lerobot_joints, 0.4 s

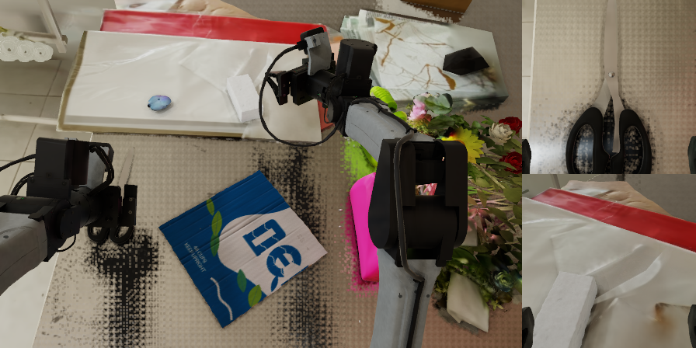R joints 2 134 100 8 -31 -10, 636 -124 139, 76 54 -36, 56 -82 -6, 98. L joints -3 80 42 -18 -1 -2, 341 214 83, 56 -1 -83, -1 -100 0, 98. Camera 10 -3 714, 53 -9 -84, -1 -100 9
{"right_j1.pos": 1.8, "right_j2.pos": 133.9, "right_j3.pos": 100.4, "right_j4.pos": 8.5, "right_j5.pos": -31.4, "right_j6.pos": -10.2, "right_grip.pos": 100, "left_j1.pos": -3.5, "left_j2.pos": 80.4, "left_j3.pos": 42.1, "left_j4.pos": -17.8, "left_j5.pos": -1.5, "left_j6.pos": -2.1, "left_grip.pos": 100}

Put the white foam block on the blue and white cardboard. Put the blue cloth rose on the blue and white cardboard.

{"right_j1.pos": 5.5, "right_j2.pos": 130.7, "right_j3.pos": 99.3, "right_j4.pos": 3.2, "right_j5.pos": -22.5, "right_j6.pos": -9.6, "right_grip.pos": 100, "left_j1.pos": -4.6, "left_j2.pos": 91.7, "left_j3.pos": 55.3, "left_j4.pos": -14.7, "left_j5.pos": -1.0, "left_j6.pos": -1.3, "left_grip.pos": 100}
